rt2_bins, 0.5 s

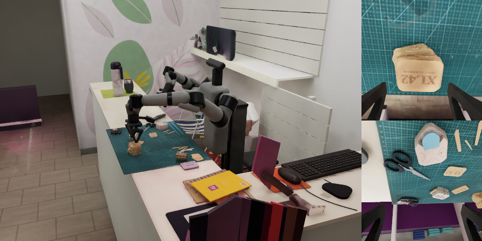R 256 -214 150, 47 17 -87, -16 98 10, 89. L 507 116 91, 0 2 -100, -3 100 2, 73. Camera 836 1696 771, -33 -88 -34, -94 35 0

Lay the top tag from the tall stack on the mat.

0 128 128 128 128 128 128 1 129 133 119 128 128 125 47
